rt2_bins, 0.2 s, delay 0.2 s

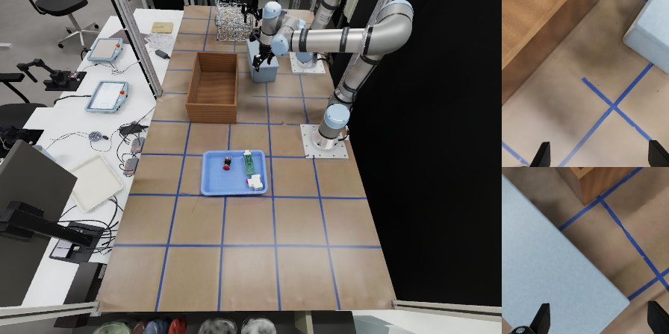R 435 -390 249, 5 15 -99, 80 -59 -5, 88. L 367 44 241, 4 -13 -99, -73 -68 6, 88. Camera 468 1133 999, -4 -50 -86, -100 0 4

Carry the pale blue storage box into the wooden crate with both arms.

0 125 123 123 128 127 140 0 126 120 124 126 126 121 0
